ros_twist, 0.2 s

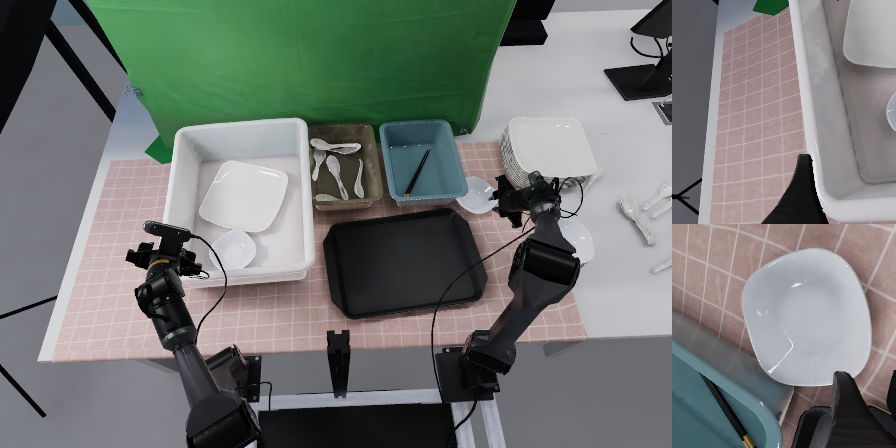R 412 -427 107, 48 8 -88, -83 -29 -48, 25. L 231 407 263, 68 32 -66, -6 -87 -48, 60. Camera -159 36 1055, 48 -1 -87, -4 -100 -1

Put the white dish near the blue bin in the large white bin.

right_twist: {linear: {x: -0.006, y: 0.004, z: -0.054}, angular: {x: 0.00, y: 0.00, z: 0.00}}
right_gripper: {position: 0.025}
left_twist: {linear: {x: 0.000, y: 0.000, z: 0.000}, angular: {x: 0.00, y: 0.00, z: 0.00}}
left_gripper: {position: 0.059}
